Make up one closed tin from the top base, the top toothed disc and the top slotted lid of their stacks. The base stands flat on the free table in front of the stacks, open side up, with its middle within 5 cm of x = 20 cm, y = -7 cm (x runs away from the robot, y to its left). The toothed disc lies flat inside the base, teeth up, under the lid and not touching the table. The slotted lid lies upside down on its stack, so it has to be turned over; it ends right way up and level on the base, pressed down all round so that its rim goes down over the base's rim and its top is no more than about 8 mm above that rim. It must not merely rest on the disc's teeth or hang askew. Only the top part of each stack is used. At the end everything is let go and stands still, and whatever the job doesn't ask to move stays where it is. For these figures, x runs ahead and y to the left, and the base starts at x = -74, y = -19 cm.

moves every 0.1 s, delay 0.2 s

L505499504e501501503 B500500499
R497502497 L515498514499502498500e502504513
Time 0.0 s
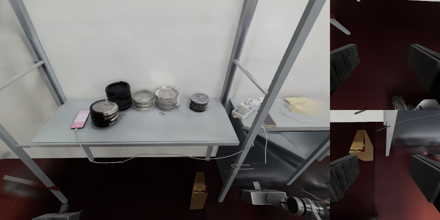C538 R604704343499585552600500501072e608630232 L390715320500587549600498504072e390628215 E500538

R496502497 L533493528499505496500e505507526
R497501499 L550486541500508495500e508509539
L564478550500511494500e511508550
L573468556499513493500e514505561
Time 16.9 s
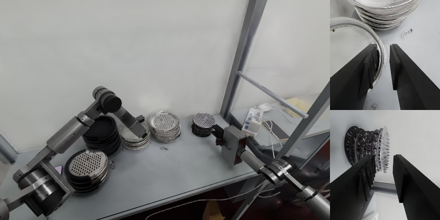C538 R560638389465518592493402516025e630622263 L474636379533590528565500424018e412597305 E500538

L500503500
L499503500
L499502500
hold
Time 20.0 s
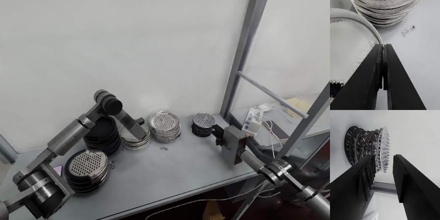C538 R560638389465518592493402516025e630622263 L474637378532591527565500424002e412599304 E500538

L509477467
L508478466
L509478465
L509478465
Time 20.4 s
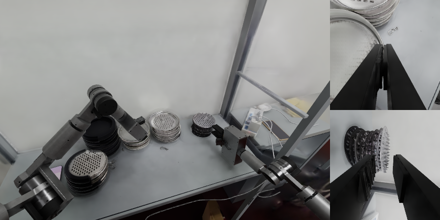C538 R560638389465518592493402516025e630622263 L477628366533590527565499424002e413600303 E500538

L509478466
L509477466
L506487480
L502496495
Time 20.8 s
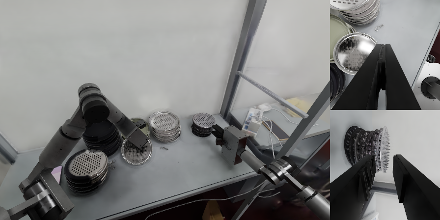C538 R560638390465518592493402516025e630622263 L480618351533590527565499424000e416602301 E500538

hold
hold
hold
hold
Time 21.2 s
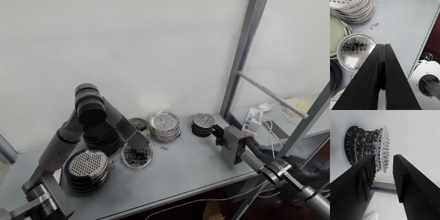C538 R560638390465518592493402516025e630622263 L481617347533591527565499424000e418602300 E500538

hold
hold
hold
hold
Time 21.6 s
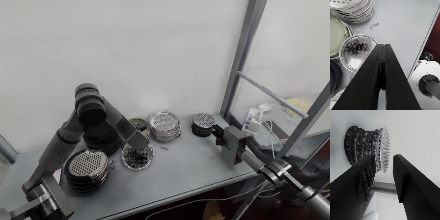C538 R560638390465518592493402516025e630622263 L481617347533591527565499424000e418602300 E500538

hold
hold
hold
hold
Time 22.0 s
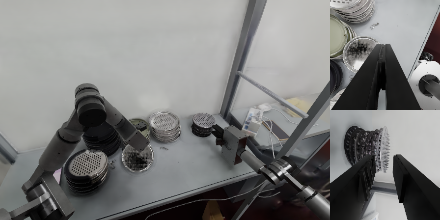C538 R560638390465518592493402516025e630622263 L481617347533591527565499424000e418602300 E500538

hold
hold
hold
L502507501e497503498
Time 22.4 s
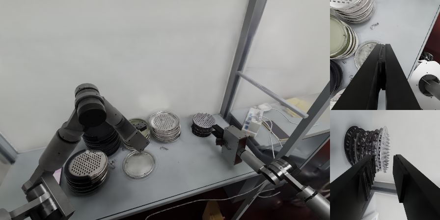C538 R560638390465518592493402516025e630622263 L481617347533591527565499424000e418602300 E500538

L504526502501499500500e489510493
L505548500e479518487
L504565496e473522483
L502570491e472521481
L499562486e475517483
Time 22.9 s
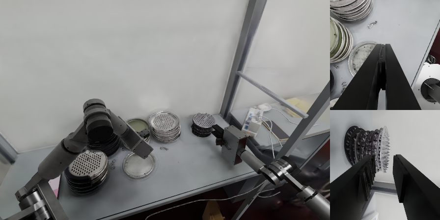C538 R560638390465518592493402516025e630622263 L483630348534590529565500424000e412607297 E500538

L497541488e484510489
L497518495e494504496
L499504499
hold
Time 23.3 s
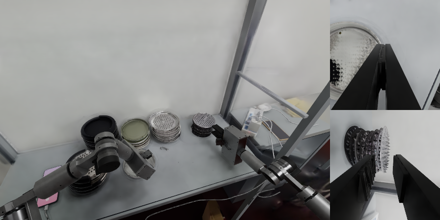C538 R560638390465518592493402516025e630622263 L483651344533590528565500424000e403613290 E500538

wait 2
L500503500499501501518
L501505499499501501518
L501508500500500500505
L500511500
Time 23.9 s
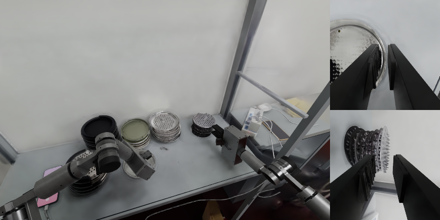C538 R560638390465518592493402516025e630622263 L483652344532591527565500424018e403613290 E500538

L499510499
L500508499
L500504500500500501494
L500501500500500501494
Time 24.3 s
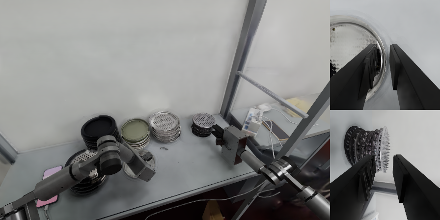C538 R560638390465518592493402516025e630622263 L483656344532591528566500425018e403614289 E500538

L500500500500500500492
L500500500500500500493
L500500500500500500495
hold
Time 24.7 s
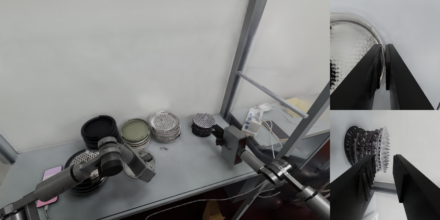C538 R560638390465518592493402516025e630622263 L484656344532591527566500424005e403614289 E500538

hold
hold
hold
L500500500500501500504
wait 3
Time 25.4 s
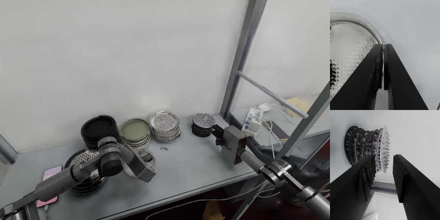C538 R560638390465518592493402516025e630622263 L484656344532591527565500424003e403614289 E500538

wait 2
L502496497
L503492493
L505495491
L507499489
L507500487
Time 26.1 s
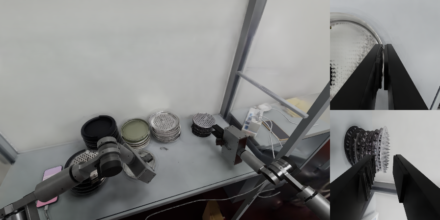C538 R560638390465518592493402516025e630622263 L485654342532591527565500424003e404614289 E500538

L507500487
L505500491
L505501491
L506501489
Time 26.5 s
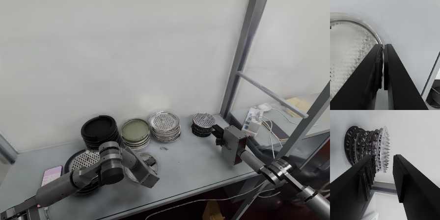C538 R560638390465518592493402516025e630622263 L487654338532591528565500424003e405615287 E500538

L507501487
L507501487
L505501492
L502504496
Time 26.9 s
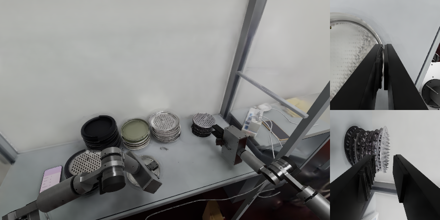C538 R560638390465518592493402516025e630622263 L490654333532591528565500424003e407616286 E500538

L501507498
L500506499499500500514
L500502500500500500514
L500500500500499500505
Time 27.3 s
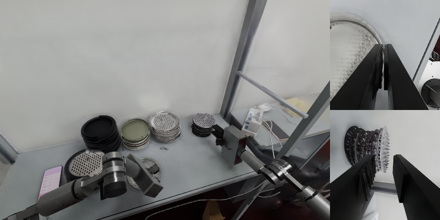C538 R560638390465518592493402516025e630622263 L490656331532591527565500424007e407617284 E500538

hold
hold
hold
hold
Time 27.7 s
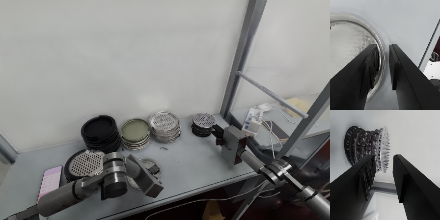C538 R560638390465518592493402516025e630622263 L491656331532591527565500424016e408616285 E500538

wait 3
L501485503
L502471506
L509467523501502499500
L513469538501502499500
L515468544501501498500
L515469544501502498500
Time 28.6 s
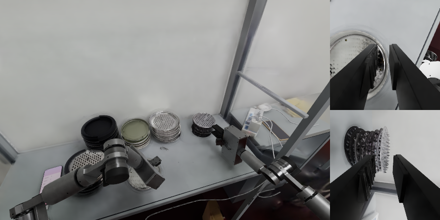C538 R560638390465518592493402516025e630622263 L493645339532591527564500423016e413610292 E500538

L515469544
L515469544501502499500
L515468543502502499500
L514468543502501499500
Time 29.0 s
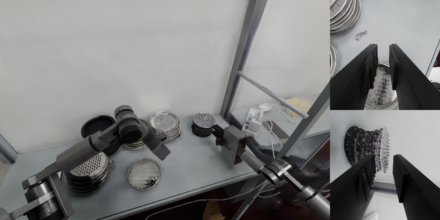C538 R560638389465518592493402516025e630622263 L499633358534590526561500421016e420596303 E500538

L515469543501502499500
L515469543
L515468542501501499500
L515467542501502498500
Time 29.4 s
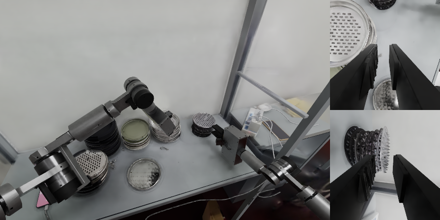C538 R560638389465518592493402516025e630622263 L504623374535590527560501420016e428580309 E500538

L509480524
L503490504
hold
hold
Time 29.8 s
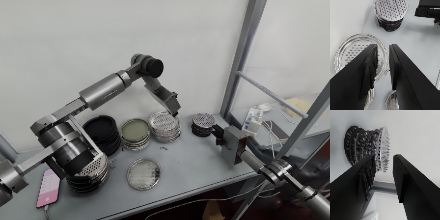C538 R560638390465518592493402516025e630622263 L510612388538588528557501418016e439560311 E500538

hold
hold
R498503505503499501500
R496505510506499503500
R496507512506499503500
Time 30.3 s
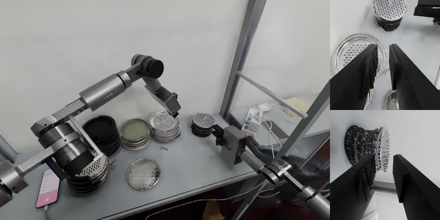C538 R560638390464516592494401515025e630622263 L510612387538588528557501418016e439560311 E500538

R497505507503500501500
R497502508502500501500
R495502511503499502500
R496502511
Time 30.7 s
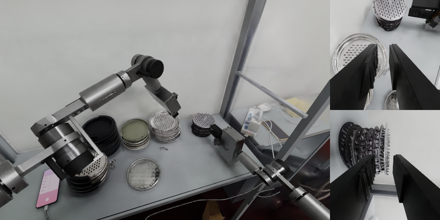C538 R558640394463508592497400507025e625624264 L510612387538588528557501418016e439560311 E500538

R496500509
R497499508
R497500507
R498500504500500500494
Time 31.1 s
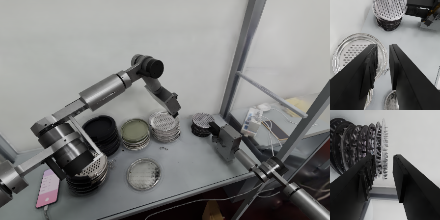C538 R558640399463507593498400506025e622624267 L510612387538588528557501418016e439560311 E500538

R499500501500500500494
R500500500500500500488
R500500500500500500488
R500500500500500500494
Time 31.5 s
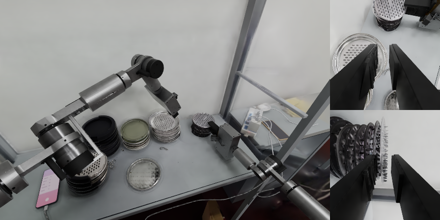C538 R557640400463506593498400506012e622623268 L510612387538588528557501418016e439560311 E500538

hold
hold
hold
R500500500500500500504
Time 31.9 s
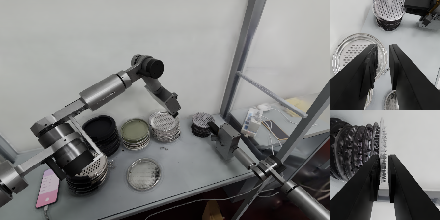C538 R557639399462506592498400505010e622623268 L510612387538588528557501418016e439560311 E500538

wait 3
R501493497
R502485493
R505480480498498499500
R506478468496496498500
R507478464496496497500
R507478464496496497500
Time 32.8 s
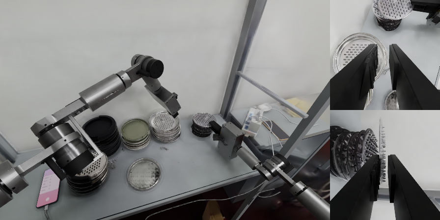C538 R558633394461509592497400508010e629621266 L510612387538588528557501418016e439560311 E500538

R507478465496496498500
R507478465497496498500
R507478464497496498500
R508478464496496498500
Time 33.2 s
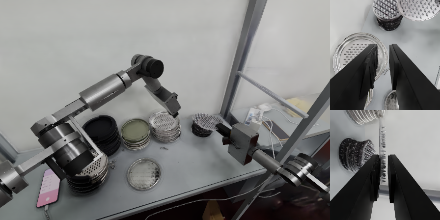C538 R560623376455516588492401515010e646614261 L510612387538588528557501418016e439560311 E500538

R505487480498497498500
R501497495
hold
hold
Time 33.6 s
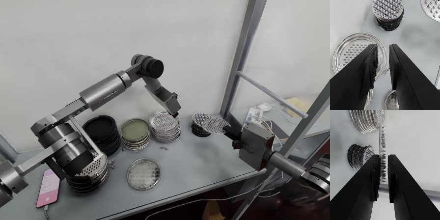C538 R562616367452520585490402517010e655608258 L510612387538588528557501418016e439560311 E500538

hold
R497503500499501500500e496504500
R488513499498501500500e486513499
R474524497497500500500e473523499
R458534493495499500500e460530498
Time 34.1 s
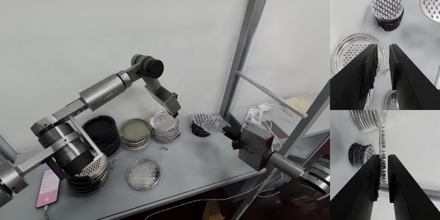C538 R560619367453521586490402519010e650611258 L510612387538588528557501418016e439560311 E500538

R442538487494498500500e448533498
R427537479494496499500e439533497
R414532471495494498500e432529495
R406523464496492498500e429523494
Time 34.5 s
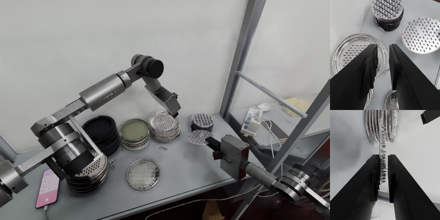C538 R542633363452528583488404525010e635621257 L510612387538588528557501418016e439560311 E500538

R405513458496491498500e431515493
R411503456498491498500e436509492
R423496459499491498500e446504491
R442494466500492498500e459500492
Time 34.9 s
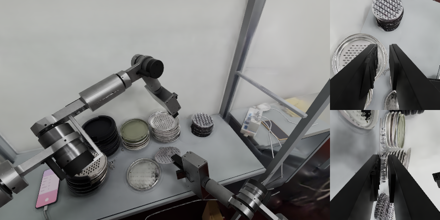C538 R504642348445535576481406529010e607630255 L510612387538588528557501418016e439560311 E500538

R465494479500495499500e476499495
R487497492e491499499
R497499499
hold
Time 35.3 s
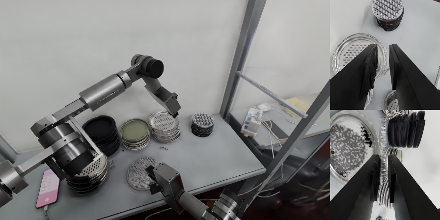C538 R483641336438537570476407528010e592631252 L510612387538588528557501418016e439560311 E500538

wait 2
R500502499 L500506500
R500505499 L500512500
R500506499 L500515499
R499506499 L500515499
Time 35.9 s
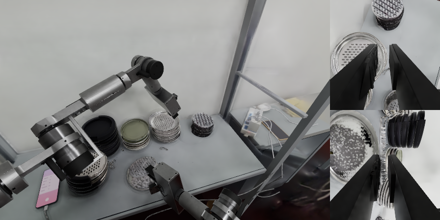C538 R483641336439537570476407528010e592631252 L510614387538588527557500418016e439561311 E500538

R499506499 L500515499
R500506499 L500515499
R500504499 L500512499
R500504499501500501500 L500512499
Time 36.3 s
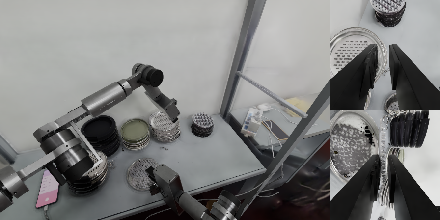C538 R484644336439537570475407528010e592631251 L510621387538588527558500418016e438565310 E500538

R500506499 L500513499
R500507499 L500514499
R500506500 L500514500
R500505499 L500512499
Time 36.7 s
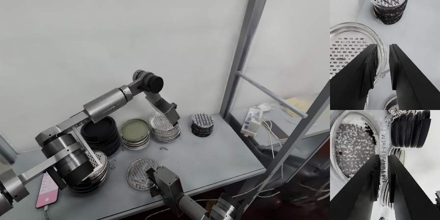C538 R484646336439536570476407527010e593631250 L510625387538588527558500418016e438567310 E500538

R500506499 L499511499
R499507500 L499512500
R500506499494500494514 L500507500
R501503498488500489506 L500502499
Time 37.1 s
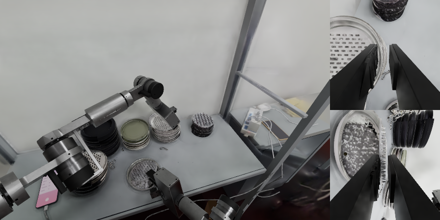C538 R484648336439536570476407527010e592631250 L510630386538588527558499419016e438569309 E500538

R500498498487500489507
R502499497487500489508
R504498495491500492507
R504495494495500496500
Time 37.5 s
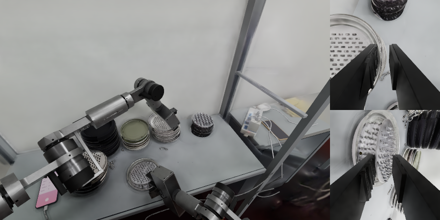C538 R485652334447557562462418543024e587629256 L510631386539588527558499418016e439570309 E500538

R506498492496500497500
R503499496
R501496498
R502494497
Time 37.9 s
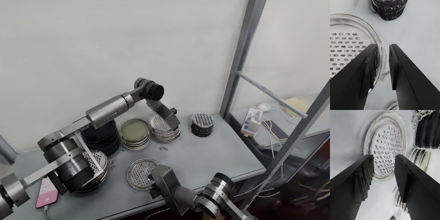C538 R487651331451566557457425550029e583628259 L510631386539588527558499418016e439570309 E500538

R502493497 Le498495501
R502494498 Le498495502
R502495498 L498501502
R502496498
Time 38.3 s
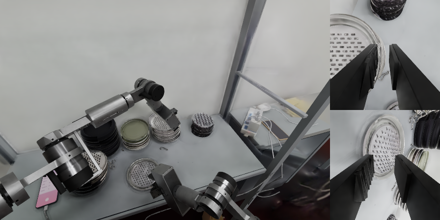C538 R488648331451565557457424549029e583628259 L510631386538588527557500418016e438569309 E500538

R501496498
R501496498
R501497499
R501497499
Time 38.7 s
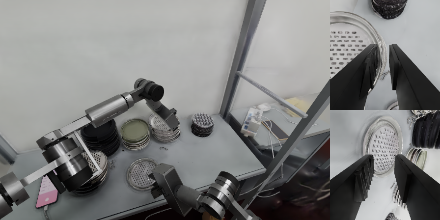C538 R488646330451565557457424549029e583628259 L510632386538589527558500418016e438569309 E500538

R501497498
R501498499
R501498499
R501498499
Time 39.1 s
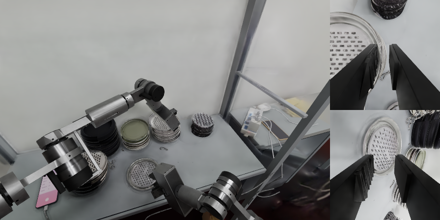C538 R489645329451565557457424549029e583628258 L510632386538589527558500418016e438569309 E500538

R501498499
R501498499
R500498499
R500498499
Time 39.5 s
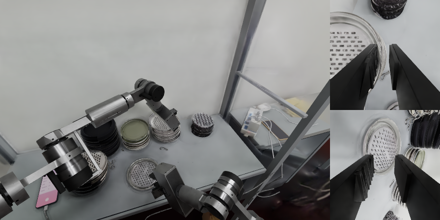C538 R489644329451565557457424549029e583628258 L510632386538589527558500418016e438569309 E500538

R501498499
R501498499
R501498499
R500498499
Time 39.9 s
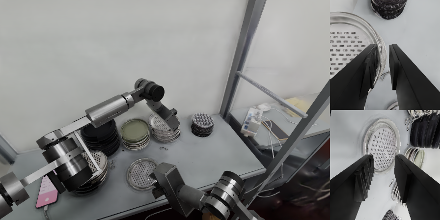C538 R489643328451565557457424549029e583628258 L510632386538589527558500418016e438569309 E500538

hold
hold
hold
hold
